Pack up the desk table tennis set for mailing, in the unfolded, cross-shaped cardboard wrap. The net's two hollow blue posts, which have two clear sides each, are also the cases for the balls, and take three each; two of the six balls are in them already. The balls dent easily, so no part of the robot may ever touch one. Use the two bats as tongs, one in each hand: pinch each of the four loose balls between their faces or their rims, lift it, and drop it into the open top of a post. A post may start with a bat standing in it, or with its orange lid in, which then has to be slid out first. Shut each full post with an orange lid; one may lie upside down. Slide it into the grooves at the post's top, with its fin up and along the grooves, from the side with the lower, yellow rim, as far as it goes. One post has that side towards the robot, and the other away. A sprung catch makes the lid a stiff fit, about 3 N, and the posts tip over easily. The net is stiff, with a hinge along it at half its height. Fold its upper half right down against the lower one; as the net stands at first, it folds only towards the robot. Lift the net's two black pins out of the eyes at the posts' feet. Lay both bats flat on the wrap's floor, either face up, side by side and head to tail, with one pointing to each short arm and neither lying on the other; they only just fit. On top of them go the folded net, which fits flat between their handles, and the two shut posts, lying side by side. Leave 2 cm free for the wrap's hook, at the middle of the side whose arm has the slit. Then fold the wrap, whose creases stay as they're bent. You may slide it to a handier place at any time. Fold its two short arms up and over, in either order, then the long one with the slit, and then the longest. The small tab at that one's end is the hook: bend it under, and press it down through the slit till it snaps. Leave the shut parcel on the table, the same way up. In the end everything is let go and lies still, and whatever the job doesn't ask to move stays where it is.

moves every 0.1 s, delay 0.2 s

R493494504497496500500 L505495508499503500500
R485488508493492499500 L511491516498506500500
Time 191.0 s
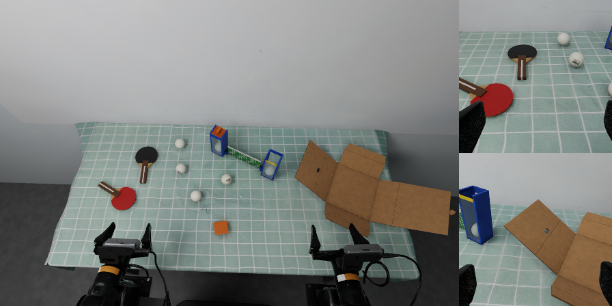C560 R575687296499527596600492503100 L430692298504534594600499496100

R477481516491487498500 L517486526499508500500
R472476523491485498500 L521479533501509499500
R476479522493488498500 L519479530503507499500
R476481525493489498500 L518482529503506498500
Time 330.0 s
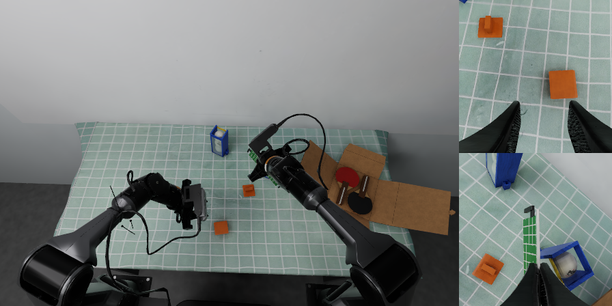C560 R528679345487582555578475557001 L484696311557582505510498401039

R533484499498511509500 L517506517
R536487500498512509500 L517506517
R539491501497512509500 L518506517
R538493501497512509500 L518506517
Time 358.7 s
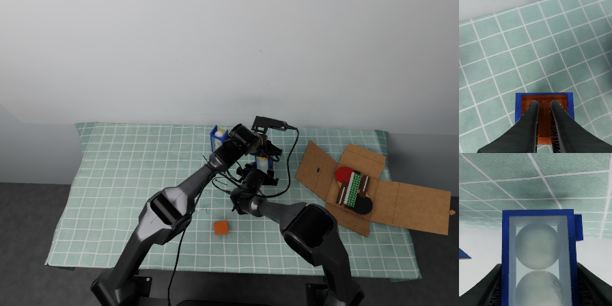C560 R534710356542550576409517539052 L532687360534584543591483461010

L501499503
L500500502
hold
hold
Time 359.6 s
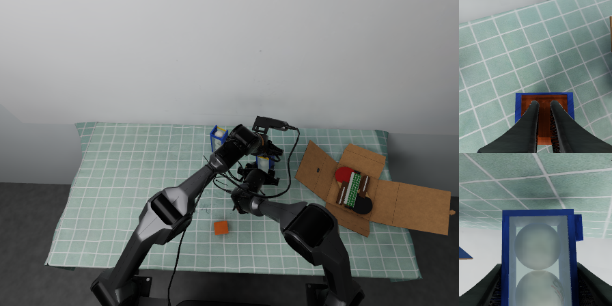C560 R535709356542550575410517540052 L533687360535583544590483460011

R503500501 L497499497
R505500502 L497498496
R505500502 L497498496
R504500502 L497498496
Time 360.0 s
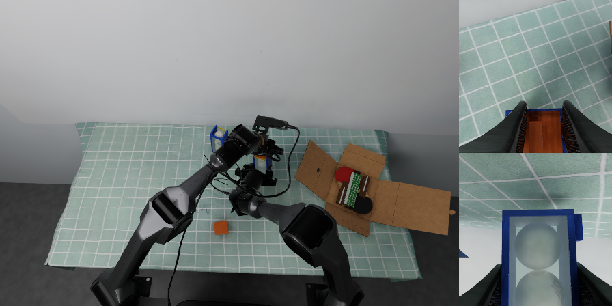C560 R532709355541550576409517538052 L534687362536582545590482460029

R503500501 L496493496
L496488496
R505499497500505504490 L495483497
R508497494500509507490 L495479497
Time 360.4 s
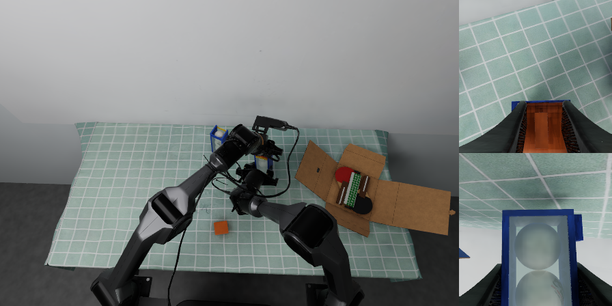C560 R533709356541550576409517538052 L533687361535583544590483460029

R513495489501514512490 L494478498
R515493486501518516490 L493478498
R516492483502520517490 L492479499
R517494481501521517490 L490479500501500499500
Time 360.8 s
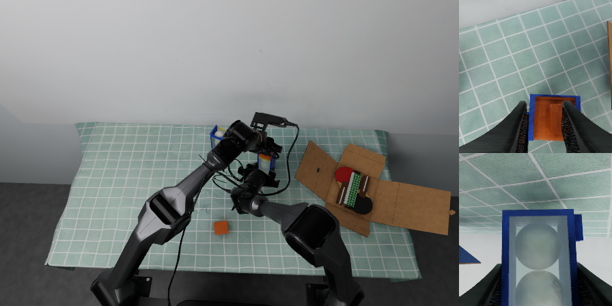C560 R536709354544553572412511546052 L531681360535583544590483460029

R517495480501521517490 L487477502502500499500
R517495479500521517490 L484475503502501498500
R516495478500522517490 L478478504502501499500
R515495478500522516490 L475482505
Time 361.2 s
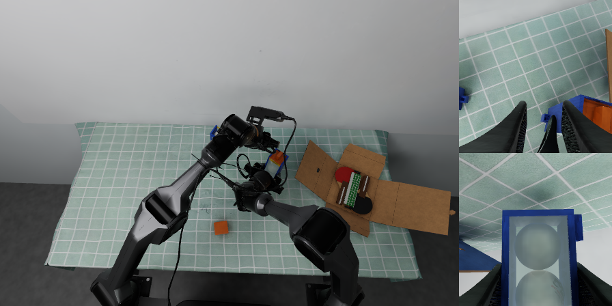C560 R540706349549560563424495564052 L527674361535582546590484460029

R515495477501522516490 L473494508501502501500
R515494477501522516490 L473505510500502503500
R515494477500522515490 L476515511499503504500
R515494477500522515490 L478520512499503505500
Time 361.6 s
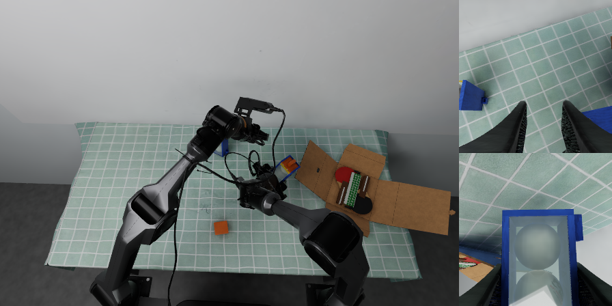C560 R545704342552567552443482580052 L518668364535581547590485459029

R515495477500522515490 L480522511499503504540
R515495477500523515490 L480522511500502504540
R515495478500523515490 L480521511500502504537
R515495479500523514490 L479519512500502503517
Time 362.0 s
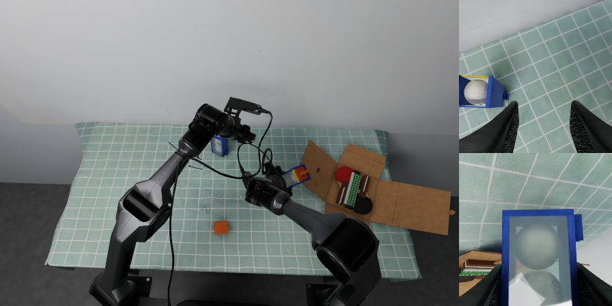C560 R550701335552575540467474591052 L510675367531584545590490457052

R514495481501522514490 L477517512501502503506
R514495483501522514490 L475516512501502503500
R514496485502523514490 L476516511501502503500
R515496487502523514490 L477517511501502502500
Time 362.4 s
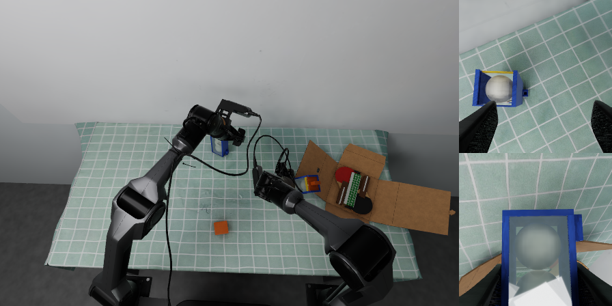C560 R555698329550582529494470595052 L502681371527586544589495455079

R515497489503523513490 L480517509501502502500
R515497491503523513490 L482517508501502502500
R516498495504523513490 L487514506
R516499497505523513490 L491511505500501501500
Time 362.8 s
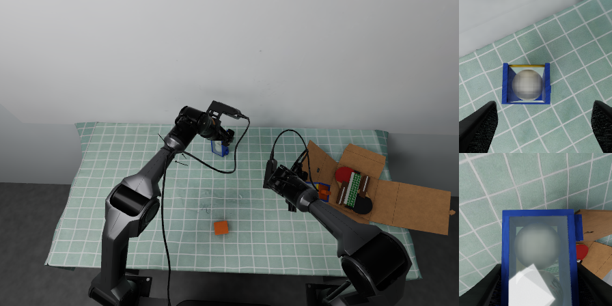C560 R561696326545587519522468592052 L493687374524587544588499453079

R517500501506522513490 L496506503
R516501504507522513490 L500503501
R516501508508522513490 L501503501
R516501511510522512490 L502503501
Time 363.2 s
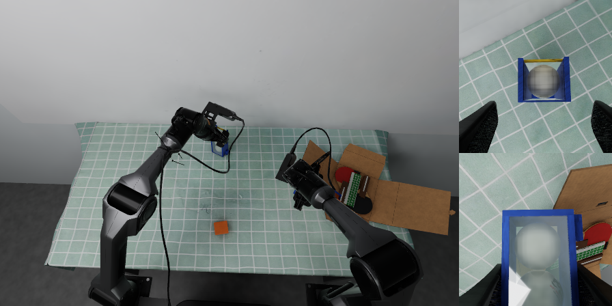C560 R568695324539591512548469582052 L489689376523587544588501452079

R517502513511522512490 L502503500
R518502515512522512490 L502503500
R520503517512521512490 L502503501
R520503518513521511490 L501503500
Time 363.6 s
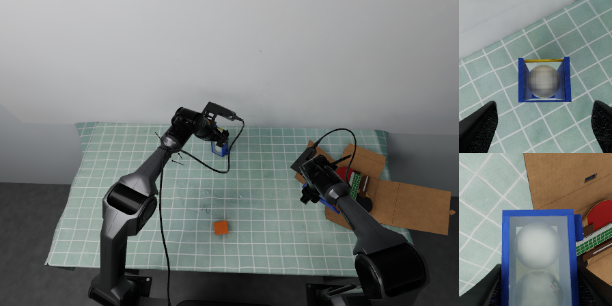C560 R575696326533594511570468564052 L489689376523587544588501452079

R521504519513521511490 L501503500
R521505520514521510490 L500503500
R521506521514521510490 L500502500
R522508522514521510490
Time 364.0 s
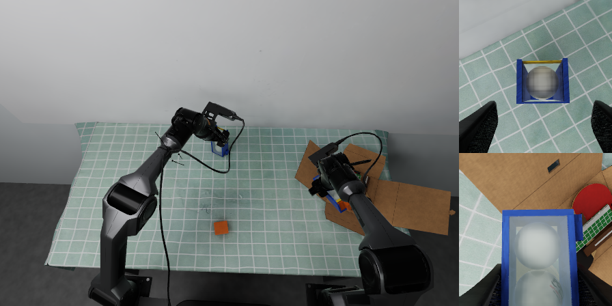C560 R584696330527595515585469542052 L490690376524587544588500452079

R522509523514521511490
R522510523514521511490
R522510523514521511490
R522509523515521510490
